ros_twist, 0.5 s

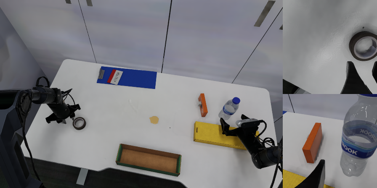R 483 -355 90, 86 34 -37, 36 -93 0, 99. L 332 386 93, 0 0 -100, 64 -77 0, 29. Camera 17 -16 958, 51 10 -85, 19 -98 0

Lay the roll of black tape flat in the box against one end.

right_twist: {linear: {x: 0.000, y: 0.000, z: 0.000}, angular: {x: 0.00, y: 0.00, z: 0.00}}
right_gripper: {position: 0.100}
left_twist: {linear: {x: 0.004, y: -0.002, z: -0.103}, angular: {x: 0.00, y: 0.00, z: 0.00}}
left_gripper: {position: 0.030}
